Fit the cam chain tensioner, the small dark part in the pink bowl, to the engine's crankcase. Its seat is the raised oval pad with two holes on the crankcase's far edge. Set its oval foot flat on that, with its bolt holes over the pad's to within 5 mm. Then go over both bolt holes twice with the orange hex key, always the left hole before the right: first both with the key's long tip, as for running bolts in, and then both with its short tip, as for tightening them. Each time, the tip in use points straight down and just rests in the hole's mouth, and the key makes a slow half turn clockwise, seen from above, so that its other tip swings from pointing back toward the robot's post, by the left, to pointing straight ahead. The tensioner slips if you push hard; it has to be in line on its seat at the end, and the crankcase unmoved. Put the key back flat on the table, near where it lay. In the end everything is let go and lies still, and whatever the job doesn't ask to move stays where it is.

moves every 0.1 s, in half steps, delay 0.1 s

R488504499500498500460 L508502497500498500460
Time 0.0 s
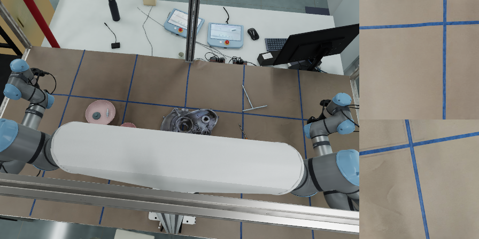C565 R714868401506599489596491472088 L305858441490599493599509488087

R478506498500496500460 L516504496500498500460
R445516498502488502460 L539512490502494500460
R415526497502482504490 L561516486502492500490
R371538495503474506462 L594526476504486498460
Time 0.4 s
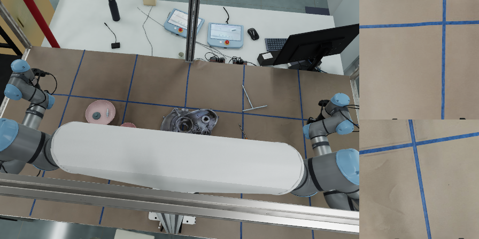C565 R711869401506599489596491474067 L307859441490599493599509489071

R332550493505466508476 L622532470504482498473
R302558490505460508488 L659542460504476498488
R280566488507456507488 L686550451506472497489
R268568488507452507500 L711558444506468497493
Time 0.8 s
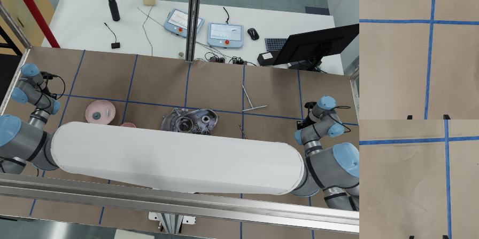C565 R697873401505599491599494484039 L317862438491599494599509494042

R261570486507452507500 L727562439506466495500
R257572485507450507500 L737566436506464495500
R257572485507450507500 L743566435506462495500
R263568486507452507500 L746566433506462495500
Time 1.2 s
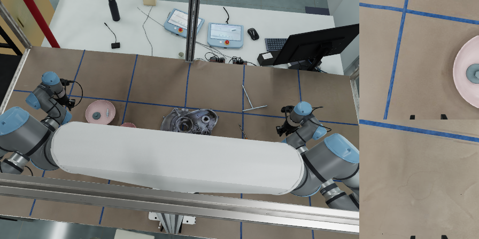C565 R666883400504600495600497507036 L346870431493600495599508510036

R272566487507454507500 L746568433506462495500
R300556488507460507500 L751566434506462495500
R328548489507466505500 L751566434505462493500
R373536493504476504500 L751566434505462493500
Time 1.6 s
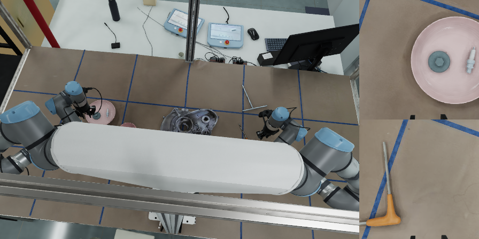C565 R639891399502600498597499525036 L375878423495600496596506526036

R411524495504482502500 L751566434505462493500
R445514498502490502500 L739564435505464493500
R468508499502494502500 L725560439506466495500
R482504500 L699552445504470496500
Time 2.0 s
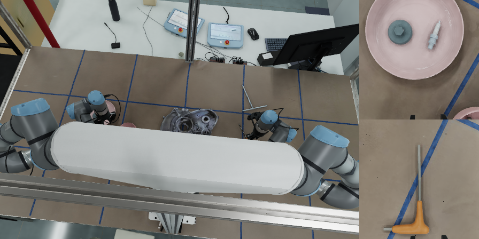C565 R627894398501600500594500533036 L404886416497600498591503541036

R490502499 L674546452504474496500
R494500501 L639538462502478498500
R498500500 L609530469502484498500
L576520478502488498500
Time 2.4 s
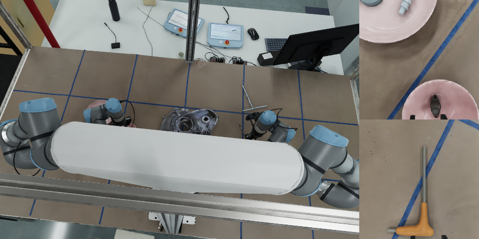C565 R625894398500600500594500534036 L424892410499600499587501550036

L549514487502492498500
L529508493
L516504496
L510502499
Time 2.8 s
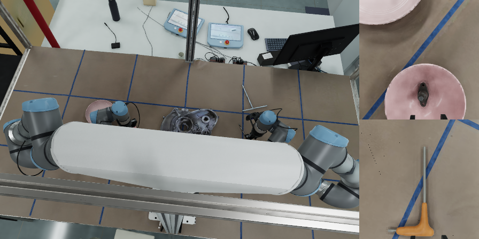C565 R625894398500600500594500534036 L432894408500600500584500554036

L506500499
hold
hold
hold
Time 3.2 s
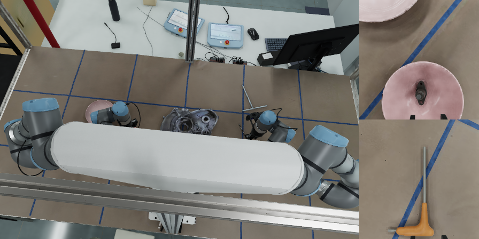C565 R625894398500600500594500534036 L434894408500600500584500555036

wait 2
R498506502 L494504501500500498500
R497510506 L492508503502500496500
R493522515 L482516506503498490500
R490532521 L475524507504498483500
R487544526 L469528509506496477500
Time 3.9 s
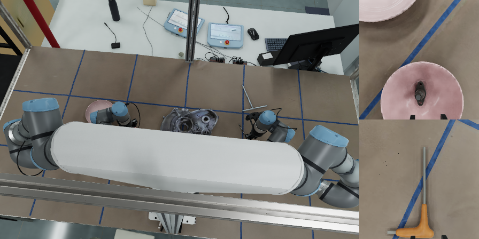C565 R625896399500600500594500534036 L433895408502600501584498554036

R487552529 L465532512506496475500
R487558527 L469536511506496477500
R488562523 L473538511504496481500
R492562517 L483542508503496488500
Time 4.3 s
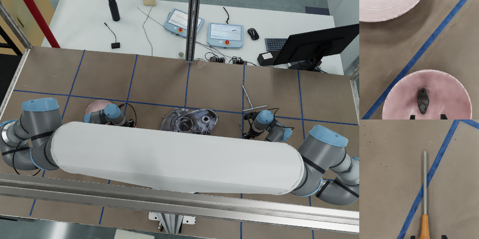C565 R623901402500600500594500534036 L430899409512599503583489555036

R495560509 L491544507501498492500
R496556504 L496546504
R498552502 L502550502
R498542500 L504542502
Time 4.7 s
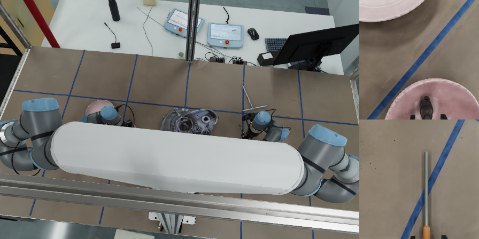C565 R623908403500600500594500534036 L429904410516599504581485556036

R498532500 L506536501
R498520500 L504524502
R498512500 L502514500
R498506500500502500464 L500508500500500500464
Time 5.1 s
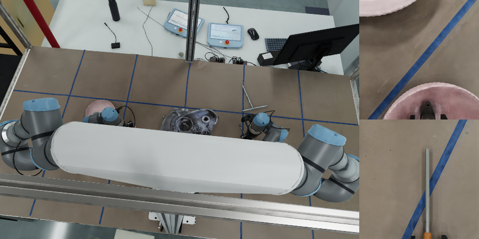C565 R623912404500600500594500534036 L429908410516599504581484556036

R498504500500502500464 L500504500500500500464
R498502500500502500464 L500502500500500500464
hold
R500500500500500500478 L500500500500500500474
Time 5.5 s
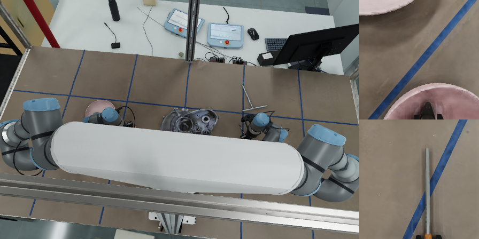C565 R623913404500600500594500534018 L429909410516599504581484556021

R500500500500500500486 L500500500500500500483
R500500500500500500486 L500500500500500500483
R500498500500500500486 L500500500500500500483
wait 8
R500486500 L498490500
R500472500 L498478500
R500444500 L496452498
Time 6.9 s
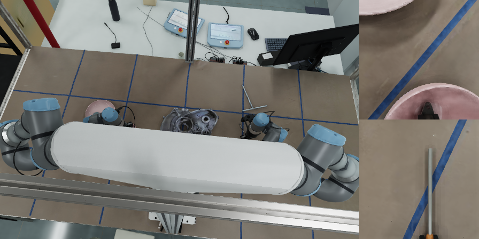C565 R623913404500600500594500533014 L429909410516599504581484556016

R502418500 L492428499
R496400502500508502490 L500410504502506502490
R489388507503516506490 L509398509502514502490
R473398513505536514490 L538406522507536505490
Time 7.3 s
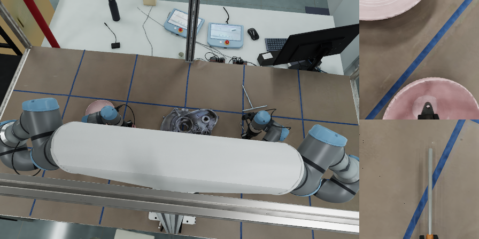C565 R622905404500600500595500533014 L429902410516599504582484555016

R460412520508552519490 L564418536509556507490
R441424528507574529490 L610440557511588509490
R423430536508592537490 L646458574513612511490
R408432544503608548490 L678470588516636514490
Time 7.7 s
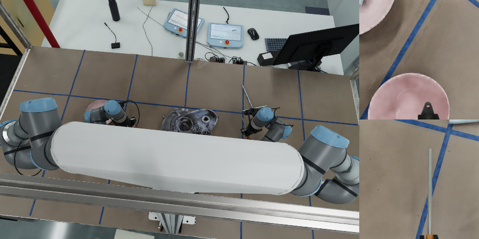C565 R617894406493600504599507513014 L437892414514599504592485536016

R396430549500620554490 L699480598516652516490
R391430551494626561490 L712484605516662516490
R389430552489628565490 L720484608514668517490
R387428552481626568490 L726486612512672515490
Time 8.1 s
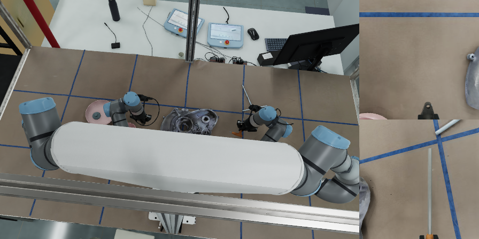C565 R607887410478597511593524473014 L456890423511599503598490485016

R387428554475624573490 L731484615510676515490
R387428554468620576490 L733484615508678515490
R387428554462618580490 L735484617505680514490
R394432549460606578490 L720484608503668514490
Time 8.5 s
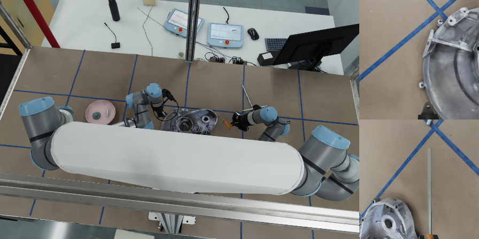C565 R591878418457588522551544426014 L484890437505600502562498422016

R400436546457598575490 L705484602501656512490
R416446539463580566490 L669486583501630510490
R429454531465566556490 L633486567499604508490
R448466523474546543490 L587488545500568504490
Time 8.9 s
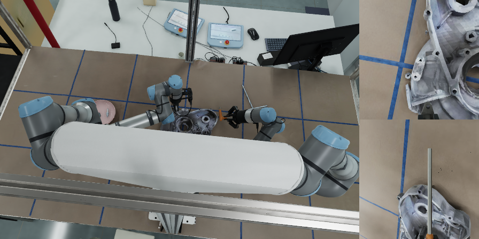C565 R578870423442576530502538407014 L508889448501600500504500400016

R463476516481532530490 L551492529500542502490
R477484510488518519490 L528494519500522500490
R486490505493510511490 L513494513500510500490
R494494503496504504490 L505496510
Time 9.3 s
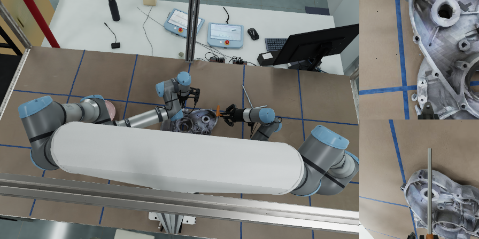C565 R573867426436570533482528406014 L517888452500600500481500402016

R498496502 L503496506
L500496504
L500496502
hold
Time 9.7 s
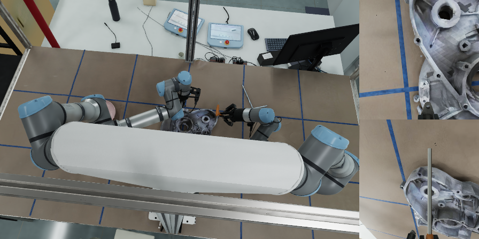C565 R572867426436569533480527406014 L517888453500600500480500402016

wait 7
L498504500
L500508500
L502512500
L508524499
L516534498500498500490
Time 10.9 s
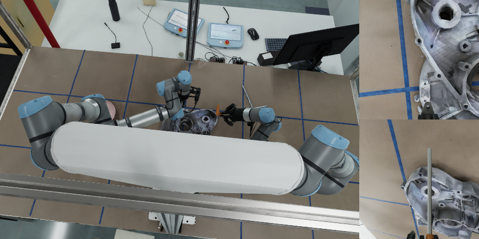C565 R573866426436569533480527406014 L517888453500600500480500402016

L522542496500496500490
L528546495
L528546495
L528544495500496500490
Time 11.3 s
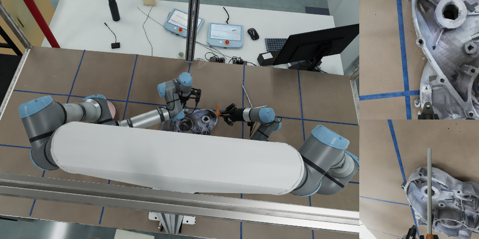C565 R573866426436569533480527406014 L519892453499600500482500402016

L522538496
L518530496
L514526497
L510522497
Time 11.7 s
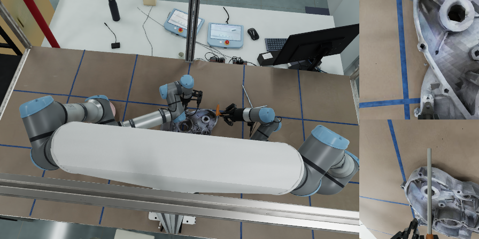C565 R573866426436569533480527406014 L521897453499600500483500401016

L508520497
L506518497
L506514497
L506512497
